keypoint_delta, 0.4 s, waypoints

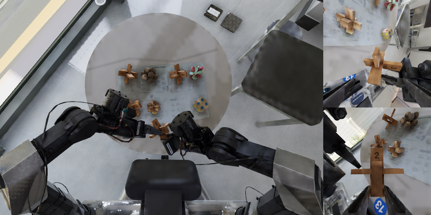R 3 597 -25, -55 83 5, 72 45 54, 25. L -51 564 -12, 74 64 -23, 67 -73 11, 94. Camera 1161, -2 99 15, 100 2 0

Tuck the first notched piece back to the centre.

R500500500518511513483489486 L521502511500508497485506495
